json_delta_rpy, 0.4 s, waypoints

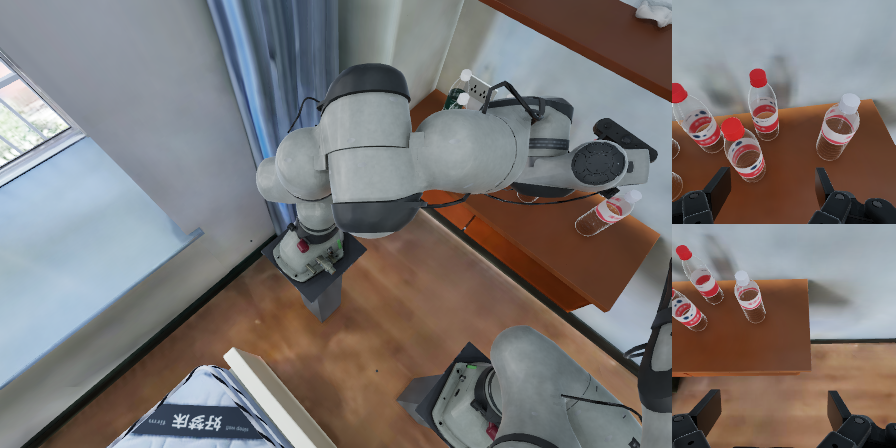R 347 -362 406, 49 1 -87, -1 -100 -1, 88. L 492 -123 301, 69 -10 -72, -14 -99 0, 73. Camera -265 -29 1004, 30 31 -90, 71 -71 0

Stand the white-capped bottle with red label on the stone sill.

{"left": {"position": {"x": 82.5, "y": -123.0, "z": -56.5}, "rotation": {"roll": 0.0, "pitch": -0.8, "yaw": -7.7}, "grip": 0.77}}
